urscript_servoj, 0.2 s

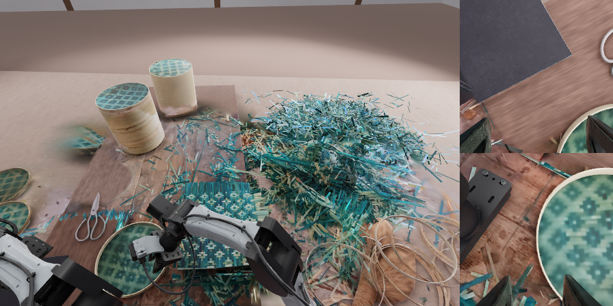R joints 59 116 95 -49 -37 -56, 155 214 142, -36 55 -75, 85 53 -2, 37. L joints 66 85 76 -57 0 0, 144 546 193, 17 37 -91, 91 -41 0, 71. Camera -79 -11 847, 70 -1 -71, -3 -100 -1
servoj([1.0253, 2.0249, 1.6665, -0.8565, -0.6385, -0.9815]) # right
rq_move(159) # right
servoj([1.1449, 1.4783, 1.3251, -0.9911, -0.0013, -0.0008]) # left
rq_move(72) # left

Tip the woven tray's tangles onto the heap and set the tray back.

servoj([1.0256, 2.0303, 1.6618, -0.8595, -0.6319, -0.9795]) # right
rq_move(156) # right
